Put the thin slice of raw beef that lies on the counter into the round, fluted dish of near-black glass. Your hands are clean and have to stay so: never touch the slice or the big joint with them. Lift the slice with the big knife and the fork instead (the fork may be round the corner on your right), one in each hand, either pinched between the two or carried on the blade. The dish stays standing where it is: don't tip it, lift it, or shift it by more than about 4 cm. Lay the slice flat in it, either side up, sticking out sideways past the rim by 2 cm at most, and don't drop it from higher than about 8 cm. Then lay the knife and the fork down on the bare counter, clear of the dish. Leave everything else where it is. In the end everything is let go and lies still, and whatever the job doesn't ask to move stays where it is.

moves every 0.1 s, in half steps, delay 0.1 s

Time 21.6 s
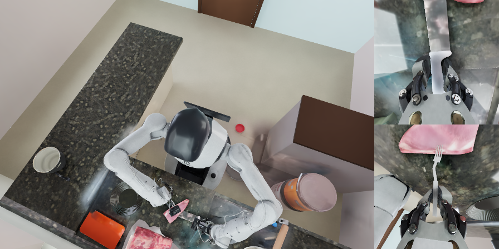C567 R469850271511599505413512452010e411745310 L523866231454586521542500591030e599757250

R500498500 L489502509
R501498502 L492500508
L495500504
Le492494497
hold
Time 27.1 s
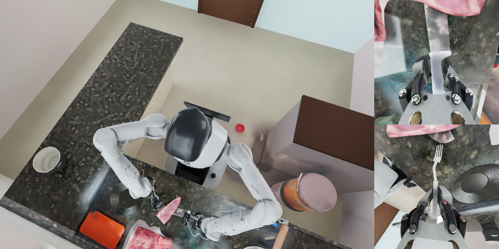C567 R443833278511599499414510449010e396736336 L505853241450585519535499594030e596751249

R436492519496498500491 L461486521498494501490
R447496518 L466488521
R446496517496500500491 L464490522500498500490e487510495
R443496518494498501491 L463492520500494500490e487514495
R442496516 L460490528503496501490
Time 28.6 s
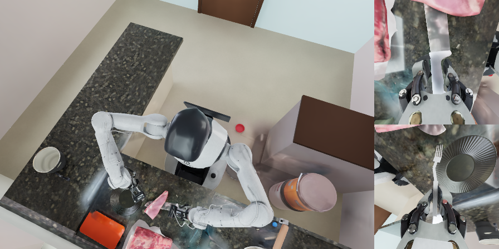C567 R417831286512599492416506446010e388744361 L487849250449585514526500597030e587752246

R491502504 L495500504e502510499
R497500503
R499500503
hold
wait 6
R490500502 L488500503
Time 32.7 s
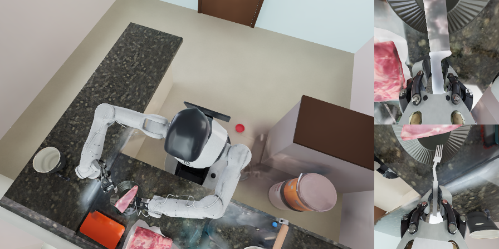C567 R373831299512599492416505446010e388751377 L440854258467594505527505596030e535764253

L533486497501500493490
Re503486497 L543478493502498490490
Re502484495 L549472492503498488490
L556466489504498489490
L561464489505498491490
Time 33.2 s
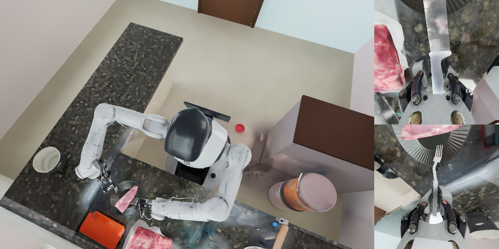C567 R373831298511599492416505446010e388749376 L452848256475597507526499597030e541761250

L544474492504500494490
L543472493500502496490e538492486
L550466496500500496490e546490487
L550466494
L528480499
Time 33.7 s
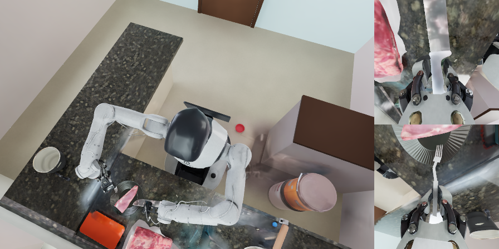C567 R373831298512599492416505446010e388749376 L465840253480598509525497597030e552756246

L523484499
L528484499
L528484494
L523486497
L520488500
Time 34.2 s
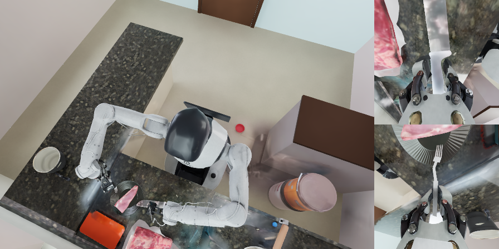C567 R373831298512599492416505446010e388749376 L470837252479597509525497597030e559754245

L515490500
L513492501501502502490
L512494502
L511494500
L509492501
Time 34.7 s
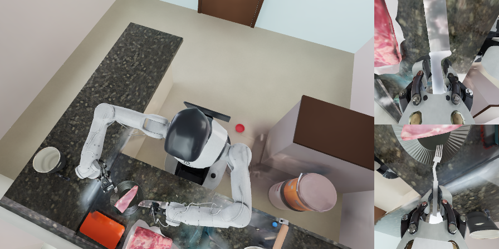C567 R373831298512599492416505446010e388749376 L474836252479597509525496597030e563753245

L508494499
L504496500
hold
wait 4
R521506504492500497491 L515512500502500504490
R542514510487498495491 L530522498503500507490
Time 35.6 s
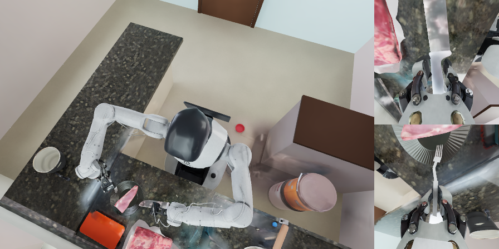C567 R375832300512599490416505446010e390759381 L476836252477597509526497597030e568754244

R562522513482498493491 L542534497505498511490
R570520507477498492491 L543538499505498511490
R579520501470500491491 L546540500507500510490
R547514508482500495491 L531528502505500507490
R546522515489500494491e534534540 L530528500503498507490
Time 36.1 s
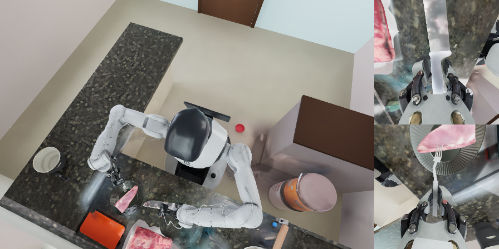C567 R389836302517595475417501444010e398787393 L485843251469594512525496597030e579757245

R553526516485500496491e547538547 L530530500504500509490
R567536524482498495491 L541538500506500508490
R546522515488498497491 L526526500503498507490e536524508
R545522513489500494491e539512540 L522524501503498507490e533526510
R551528513485500496491e551510548 L522526501504500509490
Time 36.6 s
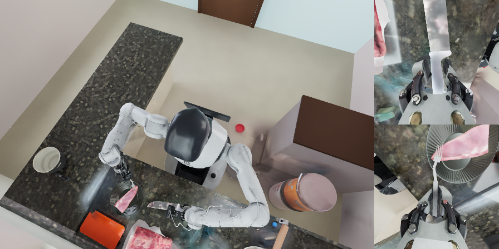C567 R401841304521590462418495443010e410797403 L491849250461591514526496597030e588761247

R565540524484498494491 L530534500506500508490
R544526516489500496491 L520524502
R541526515491500495491e543502534 L516522502503498503490
R550532515488500497491e556500539 L513522499501500506490
R563542525487498495491 L521530498502500506490
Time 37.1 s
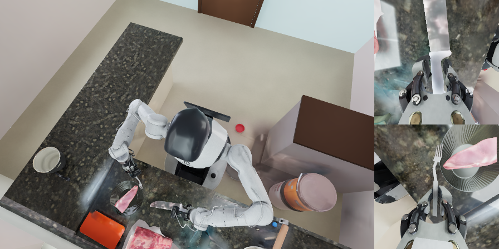C567 R413849308524584452418491443010e423800412 L495854250456588516526495596030e594765249

R546528515491500495491 L515520500
R542528512491502495491e547498523 L513520499502498504490
R544534511488500497491e550492526 L508520499502498506490
R550540520491498495491 L512524502503498503490
R541532515493500494491 L508520499502500504490
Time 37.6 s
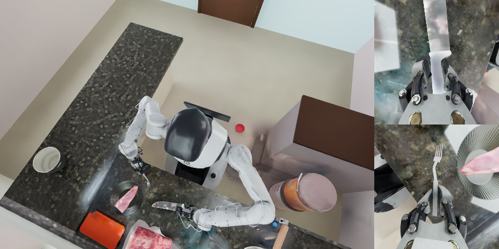C567 R426858312528578444419488443010e437801419 L498859250452586518526494596030e597767250

R523516508e508482514 L504512500
R511518504497500497491e484472513 L504516498501498502490
R508526508497498499491 L502520499502498504490
R508528508 L504524500
R506522504497500497491e480476509 L504520500501500502490
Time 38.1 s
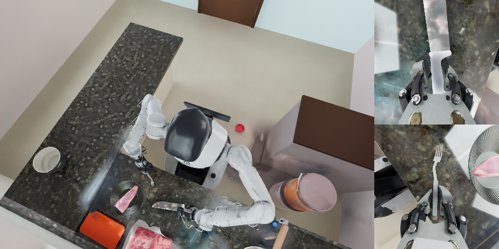C567 R429863312530574440418487444010e439799421 L499863250450585518525494597030e598769251

R503514501e461464510 L503512501e504516505
R499516509 L501512502501500502490e504516505
R501512506 L500512500
R499512503e468472503 L500514500502500504490
R498512501497502499491e458464503 L500514500
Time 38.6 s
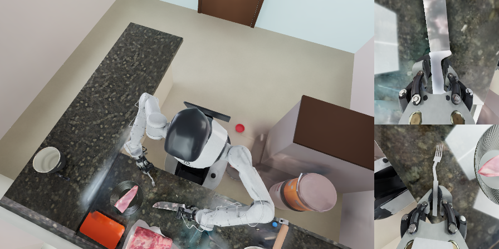C567 R429865312530573439418487444010e434795422 L499866250448584519526494596030e598772251

R501514508 L501516502
R499512509 L501512502
R499506503e484488498 L499506503
Re484488498
hold
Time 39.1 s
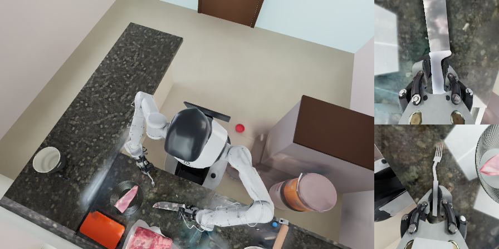C567 R429867313531573439418487444010e430791422 L499867250448584519526494596030e598772251

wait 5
R500498500
L500498500
R499498498500500500527 L500498500498500501526
R499498498500500500527e488490498 L500498500498500501526
R499498498500500500522e488490498 L501498502501500502522
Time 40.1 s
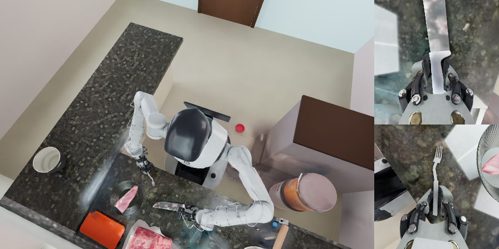C567 R429867313530573439418487444033e429790422 L499867250448583519526495596051e598773251

R501500502500498500505 L502500499500500500506
hold
hold
hold
R498494501 L500492500
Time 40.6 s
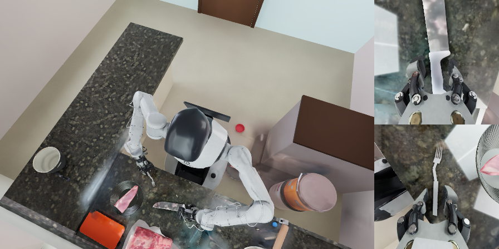C567 R429866313531573439418488444036e428789422 L499867250448583519526495596054e598772252

R500486500 L500486500
R502462499 L499460498
R502444499e494466511 L497440499
R500422500e495458513 L495418498
R501414502 L497408499
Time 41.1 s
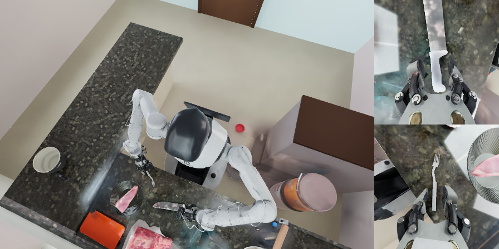C567 R429854313531573439418488444036e428785424 L499855250449584519526494596054e601768252

R503446501 L497440497
R500482500 L497478497e509502505
Le503510503
hold
hold
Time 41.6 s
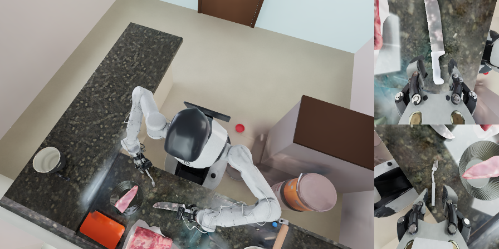C567 R429849313531573439418487444036e428781425 L499850250448583518526495596054e603766253

hold
hold
hold
hold
hold
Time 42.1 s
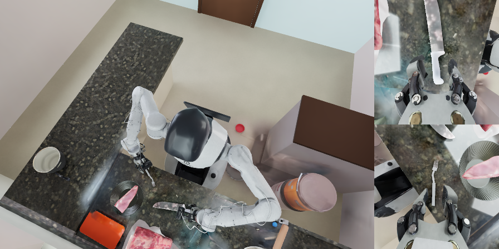C567 R429849313531573439418487444036e428781425 L499850250448583518526495596054e603766253

hold
hold
hold
hold
hold
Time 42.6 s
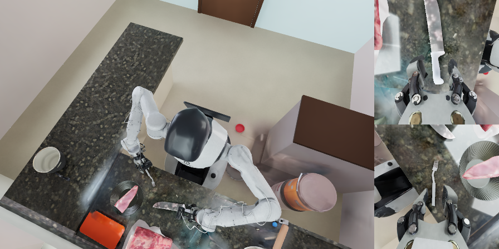C567 R429849313531573439418487444036e428781425 L499850250448583518526495596054e603766253

hold
hold
hold
hold
hold
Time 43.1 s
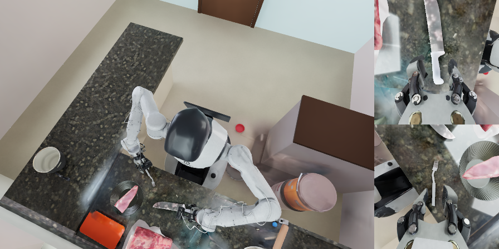C567 R429849313531573439418487444036e428781425 L499850250448583518526495596054e603766253

done
